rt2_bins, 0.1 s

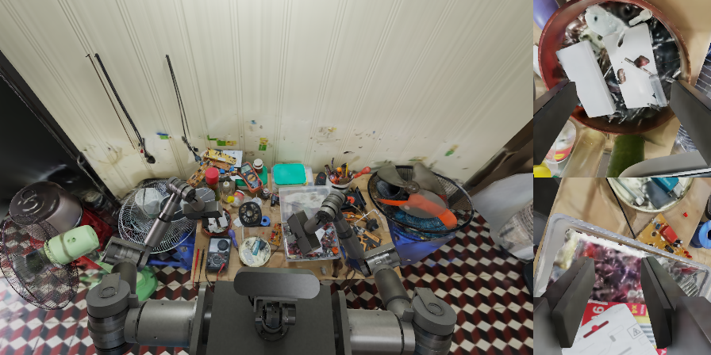R 356 -93 190, 4 28 -96, 89 43 16, 26. L 483 275 104, 14 -12 -98, -8 99 -13, 56. Camera -84 26 1330, 55 0 -83, 4 -100 3

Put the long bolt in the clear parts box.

0 125 134 129 128 127 134 172 128 128 128 128 128 128 78
